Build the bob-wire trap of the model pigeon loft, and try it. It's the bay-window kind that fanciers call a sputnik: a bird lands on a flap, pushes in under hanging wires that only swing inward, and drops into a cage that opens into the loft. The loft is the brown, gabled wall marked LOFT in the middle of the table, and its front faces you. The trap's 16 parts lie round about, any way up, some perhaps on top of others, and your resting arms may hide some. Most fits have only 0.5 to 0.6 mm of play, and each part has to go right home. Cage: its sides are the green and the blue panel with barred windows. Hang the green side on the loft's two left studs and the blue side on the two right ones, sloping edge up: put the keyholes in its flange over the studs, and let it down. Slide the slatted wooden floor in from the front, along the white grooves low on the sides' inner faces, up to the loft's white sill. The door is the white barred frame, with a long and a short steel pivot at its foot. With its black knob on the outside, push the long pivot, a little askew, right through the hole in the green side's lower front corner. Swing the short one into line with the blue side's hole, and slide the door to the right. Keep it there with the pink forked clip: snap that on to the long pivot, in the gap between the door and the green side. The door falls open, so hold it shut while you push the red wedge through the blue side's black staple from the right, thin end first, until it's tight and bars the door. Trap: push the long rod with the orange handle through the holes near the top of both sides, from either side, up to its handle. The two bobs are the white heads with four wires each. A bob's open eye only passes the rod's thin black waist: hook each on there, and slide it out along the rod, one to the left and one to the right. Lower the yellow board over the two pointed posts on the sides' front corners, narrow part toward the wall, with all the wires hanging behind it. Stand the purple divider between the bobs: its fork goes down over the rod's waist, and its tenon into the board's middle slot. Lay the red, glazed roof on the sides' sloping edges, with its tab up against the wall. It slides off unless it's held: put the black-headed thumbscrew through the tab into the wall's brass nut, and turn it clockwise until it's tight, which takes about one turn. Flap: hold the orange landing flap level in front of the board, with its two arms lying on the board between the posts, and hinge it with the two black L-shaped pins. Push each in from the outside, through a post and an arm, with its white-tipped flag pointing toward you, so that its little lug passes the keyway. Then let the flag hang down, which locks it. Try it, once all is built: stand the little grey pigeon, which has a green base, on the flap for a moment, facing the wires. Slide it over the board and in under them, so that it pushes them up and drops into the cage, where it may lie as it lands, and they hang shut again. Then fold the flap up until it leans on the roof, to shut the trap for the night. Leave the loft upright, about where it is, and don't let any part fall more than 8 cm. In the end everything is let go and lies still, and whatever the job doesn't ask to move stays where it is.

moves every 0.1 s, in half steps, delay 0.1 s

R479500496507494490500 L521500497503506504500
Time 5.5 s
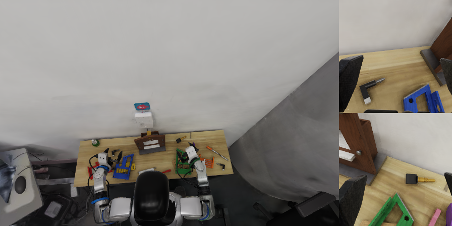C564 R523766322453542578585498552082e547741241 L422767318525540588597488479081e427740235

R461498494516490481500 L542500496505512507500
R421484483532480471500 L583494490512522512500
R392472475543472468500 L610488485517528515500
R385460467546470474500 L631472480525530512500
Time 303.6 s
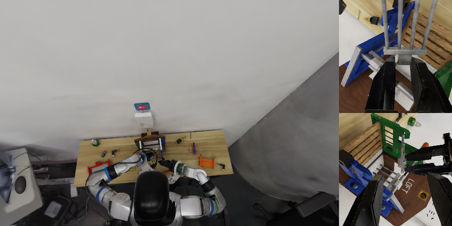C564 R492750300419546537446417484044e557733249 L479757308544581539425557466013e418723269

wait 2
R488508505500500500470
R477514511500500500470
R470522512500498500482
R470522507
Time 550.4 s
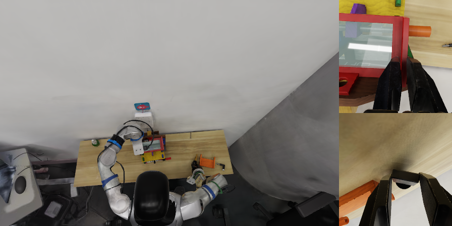C564 R544796305493573568416459535027e558721270 L461744319502600493401501484006e436694290

R499502497500500500494
R501502498500500500504
hold
hold
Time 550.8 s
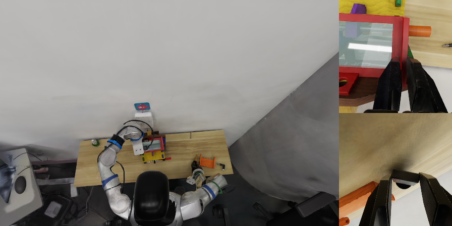C564 R544796305493573568416459535027e558721270 L461744319502600493401501484006e436694290

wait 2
R500500500496498491500
R498500499493498483500
R496500498490496475500
R496500498491494473500
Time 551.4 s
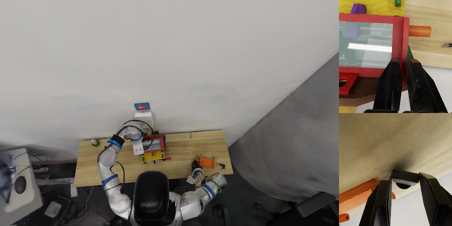C564 R544796305499575566413467537027e556721272 L461744319502600493401501484006e436694290

R497500496489494472500
R502500496489496472500
R503500495489496472500
R501500498489494472500
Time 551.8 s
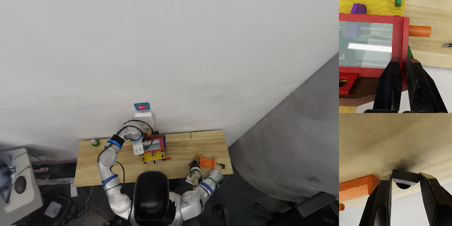C564 R544796305511579561408486536027e552721277 L461744319502600493401501484006e436694290

R502500496491494473500
R499500497492494476500e489502508
R504498497495496484500e500500500
R497498501496496494500
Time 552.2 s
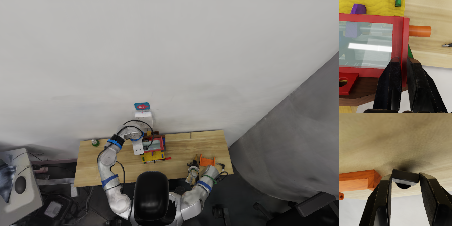C564 R544796305519579558406498534027e550721279 L461744319502600493401501484006e436694290

hold
hold
hold
R499500502497498492500
